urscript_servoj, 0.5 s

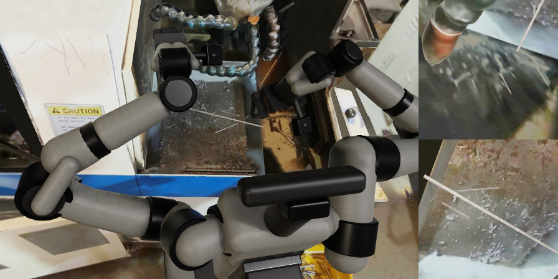R joints -34 67 -11 -144 0 -55 -96, 310 -89 272, 16 21 -96, -33 93 15, 89. L joints 50 126 126 -133 23 65 -91, 394 156 372, 54 1 -84, -84 1 -54, 89. Camera -136 182 965, 47 -13 -87, -14 -99 7
servoj([-0.5938, 1.1649, -0.1892, -2.5197, 0.0068, -0.9580, -1.6741]) # right
rq_move(2) # right
servoj([0.8786, 2.2007, 2.2032, -2.3298, 0.4049, 1.1291, -1.5887]) # left
rq_move(2) # left

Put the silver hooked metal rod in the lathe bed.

servoj([-0.6159, 1.1629, -0.2161, -2.5239, -0.0076, -0.9627, -1.6769]) # right
rq_move(0) # right
